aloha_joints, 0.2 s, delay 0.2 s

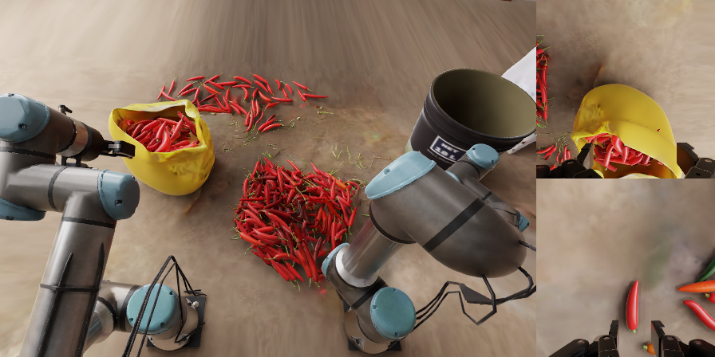R joints 37 -89 125 -126 -90 -15, 363 -559 96, 0 0 -100, 61 80 0, 36. L joints 84 -131 113 -101 -87 -5, 321 417 422, 48 0 -88, 0 100 0, 87. Camera -157 36 1031, 56 -2 -83, 1 -100 3
[1.474, -2.291, 1.977, -1.755, -1.521, -0.087, 0.99, 0.650, -1.546, 2.178, -2.202, -1.577, -0.264, 0.41]

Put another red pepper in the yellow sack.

[1.474, -2.291, 1.977, -1.755, -1.521, -0.087, 1.00, 0.649, -1.456, 2.237, -2.351, -1.577, -0.264, 0.41]
